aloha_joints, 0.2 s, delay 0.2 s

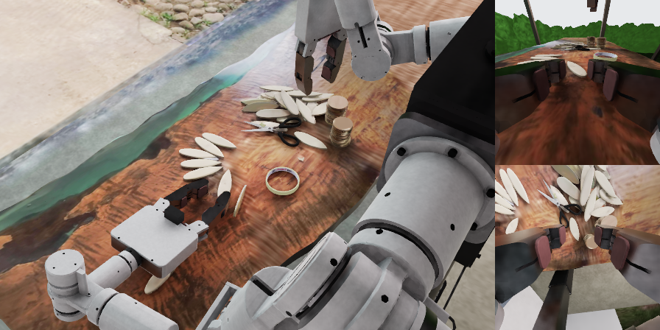R joints 161 -112 -87 -83 159 -153 -162, 424 -273 181, 1 0 -100, -32 -95 -1, 70. L joints -109 -91 84 -69 -75 94 93, 494 70 24, 2 -98 -21, -100 -1 -3, 57. Camera -55 689 1021, 40 -55 -74, -81 -59 0
[-1.902, -1.585, 1.459, -1.208, -1.308, 1.649, 1.620, 0.56, 2.806, -1.952, -1.523, -1.444, 2.783, -2.663, -2.825, 0.70]

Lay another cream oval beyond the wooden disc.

[-1.903, -1.584, 1.459, -1.190, -1.307, 1.644, 1.635, 0.55, 2.806, -1.952, -1.523, -1.444, 2.783, -2.663, -2.825, 0.72]
